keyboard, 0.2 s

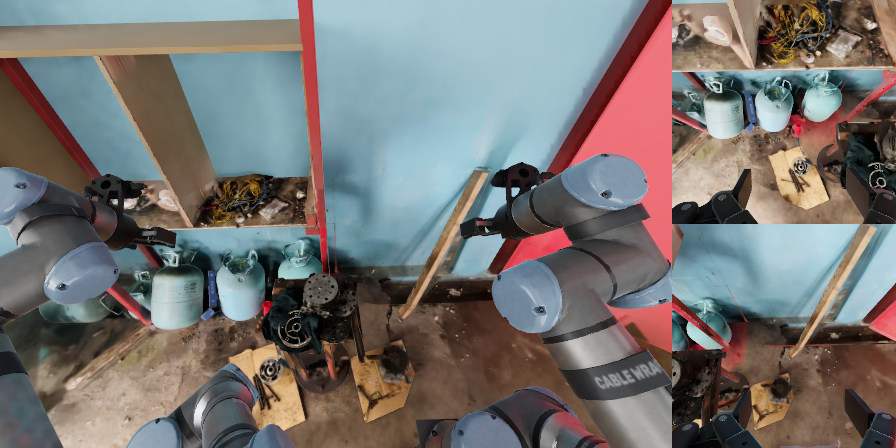R 339 484 438, -2 87 49, 100 1 1, 87. L -437 488 422, -2 88 47, 100 1 3, 87. Camera 917, -1 71 70, 100 2 0

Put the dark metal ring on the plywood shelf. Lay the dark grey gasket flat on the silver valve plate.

R> a5 f5 s2 q1 l1 L> d3 f5 w3 q1
